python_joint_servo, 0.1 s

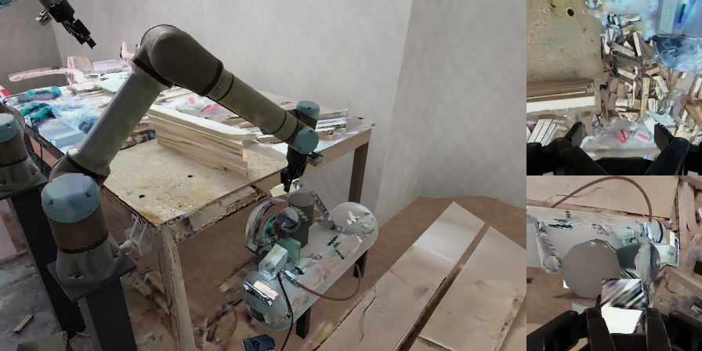R joints 70 -48 84 -122 -82 -117, 691 -381 -18, -4 16 -99, -99 -12 2, 42. L joints 72 -127 112 -104 -81 -15, 374 370 430, 49 1 -87, 1 100 2, 88. Camera -199 -1113 649, 63 61 -48, 70 -72 0
right.servo_j([1.216, -0.838, 1.474, -2.129, -1.434, -2.036])
right.gripper.move(0.042)
left.servo_j([1.250, -2.214, 1.954, -1.807, -1.418, -0.254])
left.gripper.move(0.088)

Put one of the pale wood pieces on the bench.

right.servo_j([1.177, -0.987, 1.636, -2.139, -1.438, -2.074])
right.gripper.move(0.002)
